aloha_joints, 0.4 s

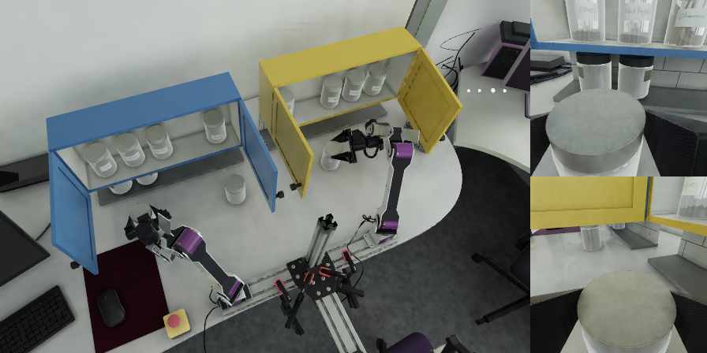R joints -25 125 77 -51 -71 -99, 397 -292 103, 34 88 -33, 93 -36 0, 76. L joints 38 114 39 57 27 9, 411 515 100, 95 16 -26, 17 -99 0, 73. Camera -294 315 1273, 49 -21 -85, -38 -92 1
[0.660, 1.985, 0.684, 1.002, 0.477, 0.150, 0.83, -0.433, 2.180, 1.349, -0.888, -1.238, -1.726, 0.86]

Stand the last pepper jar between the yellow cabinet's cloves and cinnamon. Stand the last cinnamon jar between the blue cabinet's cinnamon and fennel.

[0.574, 1.831, 0.674, 0.888, 0.424, 0.132, 0.37, -0.416, 2.016, 1.239, -0.672, -1.237, -1.408, 0.41]
